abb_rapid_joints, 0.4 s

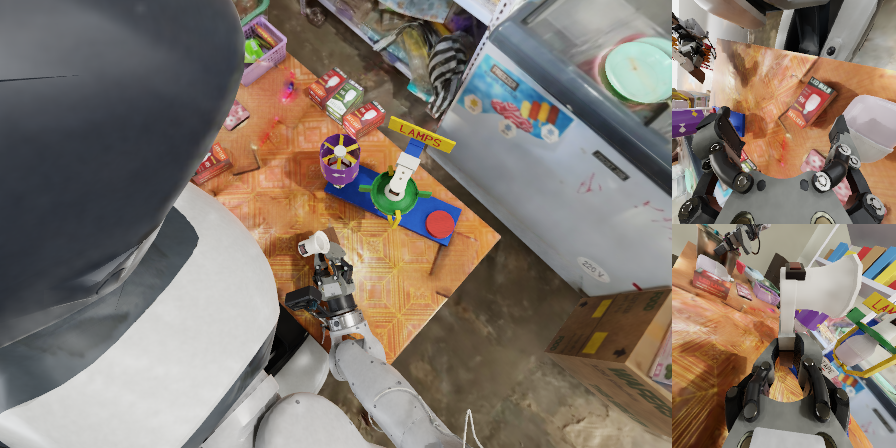R joints -45 -35 -22 -102 -77 42 -40, 235 -41 157, 46 88 13, 68 -44 59, 20. L joints 42 -10 -17 -82 140 2 88, 206 381 158, -39 -67 -63, -37 74 -56, 117. Camera 128 -177 925, 20 19 -96, 71 -71 1
T_ROB_R: MoveAbsJ [-45.4,-34.6,-21.8,-102.0,-77.2,42.1,-40.1], vmax, fine, tool0;
T_ROB_R: g_MoveTo 20.0;
T_ROB_L: MoveAbsJ [42.3,-9.8,-17.4,-81.5,139.7,2.0,87.7], vmax, fine, tool0;
T_ROB_L: g_MoveTo 117.0;

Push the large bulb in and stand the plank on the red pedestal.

T_ROB_R: MoveAbsJ [-40.1,-31.1,-23.3,-100.0,-91.3,45.0,-39.6], vmax, fine, tool0;
T_ROB_R: g_MoveTo 0.0;
T_ROB_L: MoveAbsJ [40.4,-7.3,-16.4,-80.2,147.1,19.5,85.4], vmax, fine, tool0;
T_ROB_L: g_MoveTo 118.2;
